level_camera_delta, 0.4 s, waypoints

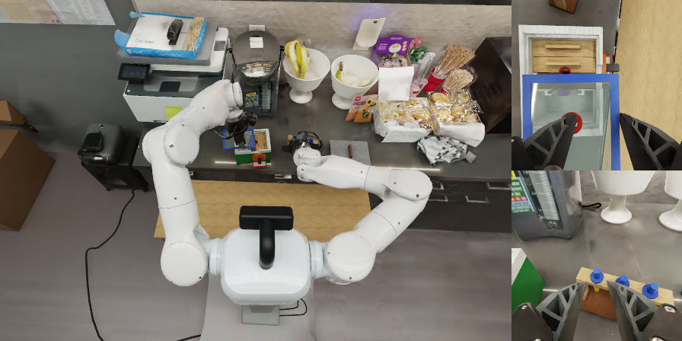R 166 985 703, -4 57 82, 100 0 4, 21. L -63 942 659, 17 98 -7, 8 -8 -99, 44. Camera 1101, -1 87 49, 100 1 0

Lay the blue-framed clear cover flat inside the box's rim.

R500501500500500500499 L530504500501501499456
